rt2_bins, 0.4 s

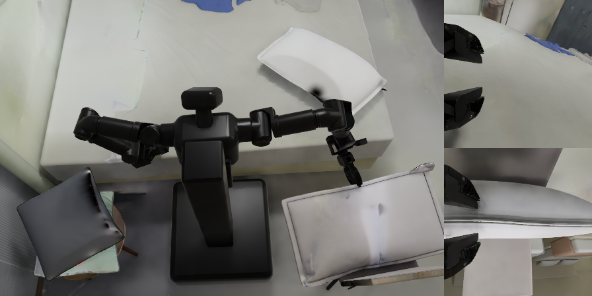R -119 -689 125, -83 -35 -43, -43 -8 90, 45. L 243 312 103, 87 -14 -47, -48 -36 -80, 45. Camera -817 -131 1953, 46 4 -89, -3 -100 -6

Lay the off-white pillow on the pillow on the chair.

0 163 143 153 128 128 128 114 128 128 128 128 128 128 114
